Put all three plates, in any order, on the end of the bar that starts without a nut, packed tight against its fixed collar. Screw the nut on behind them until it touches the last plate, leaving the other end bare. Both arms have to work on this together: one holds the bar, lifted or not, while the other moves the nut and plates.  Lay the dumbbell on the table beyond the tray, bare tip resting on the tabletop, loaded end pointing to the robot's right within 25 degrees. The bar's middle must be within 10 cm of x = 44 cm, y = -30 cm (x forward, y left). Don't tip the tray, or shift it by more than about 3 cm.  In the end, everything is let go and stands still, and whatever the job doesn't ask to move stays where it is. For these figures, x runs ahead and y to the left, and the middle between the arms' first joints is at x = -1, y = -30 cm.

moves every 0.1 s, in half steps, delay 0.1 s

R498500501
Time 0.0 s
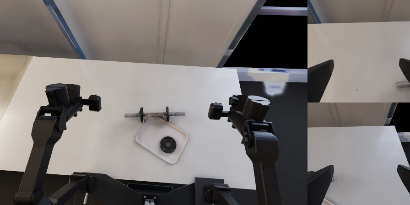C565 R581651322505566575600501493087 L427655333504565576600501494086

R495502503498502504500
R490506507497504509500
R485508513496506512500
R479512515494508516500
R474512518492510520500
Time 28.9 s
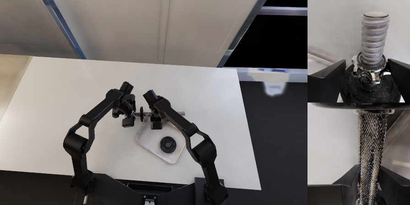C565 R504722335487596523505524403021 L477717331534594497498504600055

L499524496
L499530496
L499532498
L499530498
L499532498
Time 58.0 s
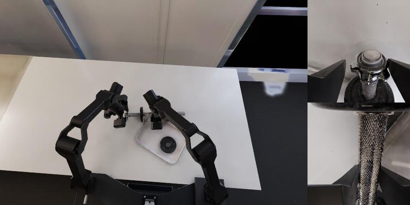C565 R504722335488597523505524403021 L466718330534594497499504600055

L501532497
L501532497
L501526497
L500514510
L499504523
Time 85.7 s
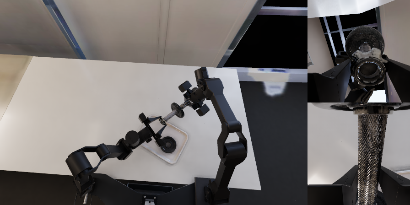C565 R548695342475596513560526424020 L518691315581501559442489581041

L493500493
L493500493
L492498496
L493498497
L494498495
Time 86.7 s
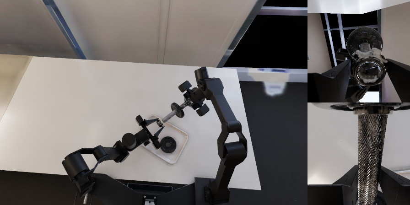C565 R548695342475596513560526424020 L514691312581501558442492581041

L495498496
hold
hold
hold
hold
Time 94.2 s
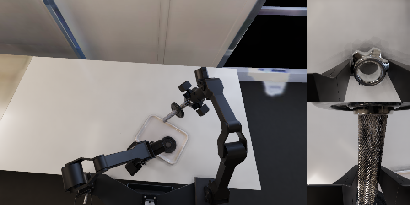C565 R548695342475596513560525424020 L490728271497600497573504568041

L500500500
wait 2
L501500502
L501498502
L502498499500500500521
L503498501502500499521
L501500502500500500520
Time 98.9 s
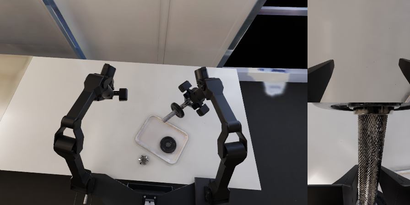C565 R548695342475596513560525424020 L446693347498598520600502502086

hold
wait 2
R497500502500502500490
R487506506499508498490
R470514513499514496490
R455520519499518496490
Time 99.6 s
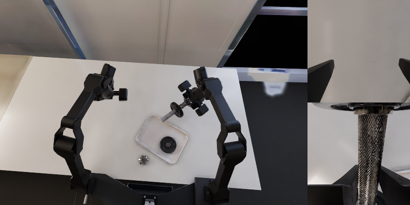C565 R547696343477596513558525422020 L446693347498598520600502502086

R441526524499524496490
R429530525499530496490
R420532522501532497490
R412534520503534498490
R408534518504536499490
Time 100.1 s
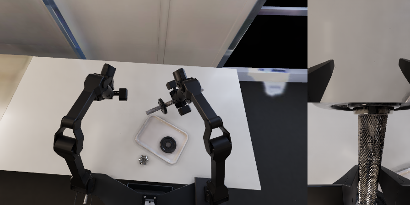C565 R530704348485597518540522411020 L446693347498598520600502502086

R407534513507536500490
R411532508508534502490
R413528502509532503490
R425524501509528506490
R436518498508524504490
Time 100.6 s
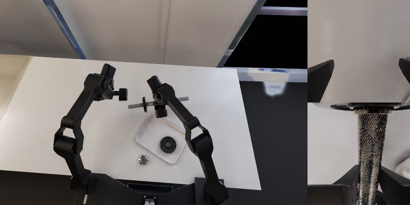C565 R507713349492596527513528405020 L446693347498598520600502502086

R453512499507518503490
R473504499506512501490
R492500503504504502490
R502496506
R503494505
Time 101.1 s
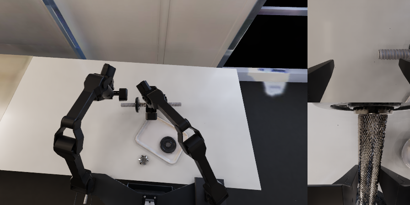C565 R499716349493595531502531405020 L446693347498598520600502502086

R501494502
R498494501
R499494503
R501496504
hold
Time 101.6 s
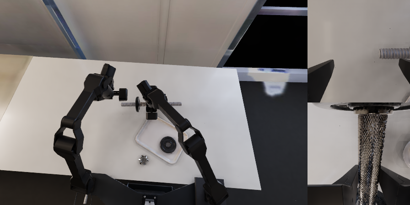C565 R499716349493595532502532405020 L446693347498598520600502502086

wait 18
R500512500
R500524500
R502530499
R500522500
R500514500
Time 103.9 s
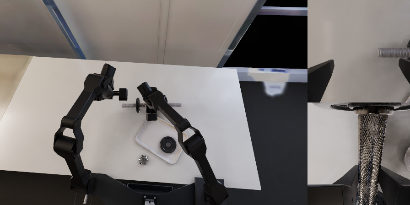C565 R499720349493594532502532405020 L446693347498598520600502502086

R498510501
R500512500
R501514497
R503516498
R502520496
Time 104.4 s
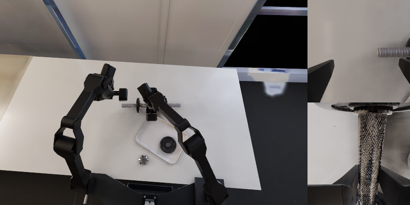C565 R499721349492594534502534406020 L446693347498598520600502502086

R503522498
R503524498
R503522493496500498520
R503520493496500498520
R505518494496500498518
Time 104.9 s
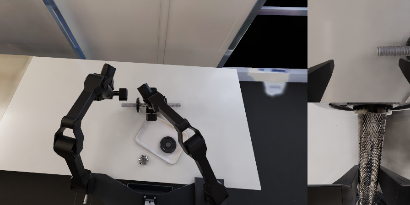C565 R498721350491593536502536407030 L446693347498598520600502502086

R504524492495500496500
R508530490492500496500
R506526491492500496500
R506522491495500496500
R502510496
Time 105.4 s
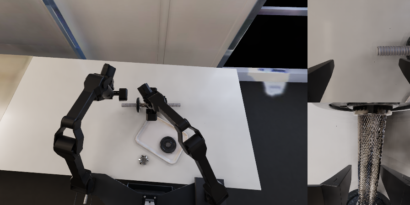C565 R499722350492593535502535406038 L446693347498598520600502502086

R508506497499500503500
R512502499499498506500
R516502499499498506500
R514500500499498506500
R512500499499496506500
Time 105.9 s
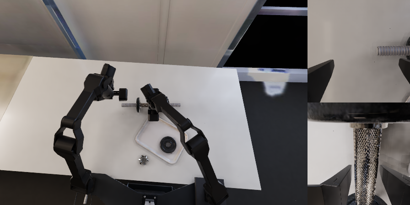C565 R501723350489593534501535406038 L446693347498598520600502502086

R510502498499496506500
R509502499
R509502499499500503500
R507500500501498504500
R508500497
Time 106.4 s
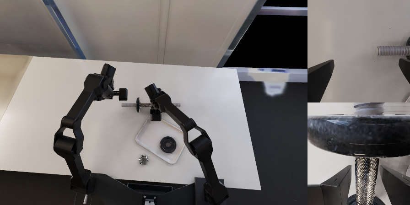C565 R504723350485593534501535406038 L446693347498598520600502502086

R509500499498498504500
R509500499
R510500500501498504500
R509502499
R509502499501498504500
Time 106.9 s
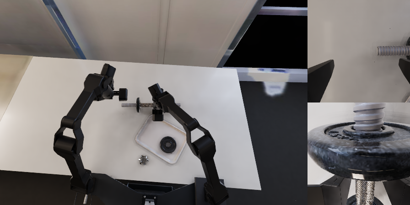C565 R506722350481592534501535406038 L446693347498598520600502502086

R509500499
R507502500498498504500
R504502499498498501462
R502502499500500500462
R500500500500500500477
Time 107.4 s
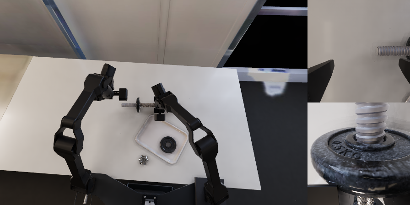C565 R507722350478592534501535406022 L446693347498598520600502502086

R501502497500500500481
R499502498500500500481
R501502497499500498481
hold
hold
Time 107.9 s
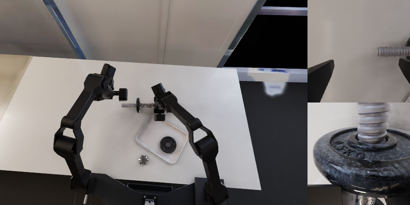C565 R507722350478592534501535406021 L446693347498598520600502502086

hold
hold
R502498499 L512506499
R500496500 L523508498
R500492500 L529510499
R500490500 L528510498
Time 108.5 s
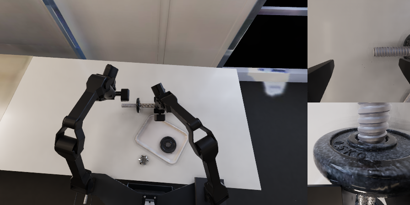C565 R507722350478592533501534406021 L449694347498598520600502501086

R498488501 L528510498
R498488501 L528508498
R499486503 L523508498
R499488506 L522508500
R499490506 L526508499
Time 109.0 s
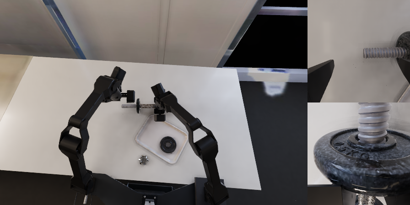C565 R508722349479593532502533406020 L456696346498598520600502501086

R499488506 L529510499
R499488506 L529510499
R499488506 L529510499
R498490504 L528510498
R499492503 L523506498
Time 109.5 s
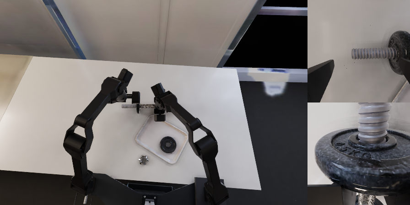C565 R508722349479593531502532405020 L462699346497598520600502501086

R499492503 L522506500
R498496501 L524508500
R498496501 L529510499
L529510499
L529508499
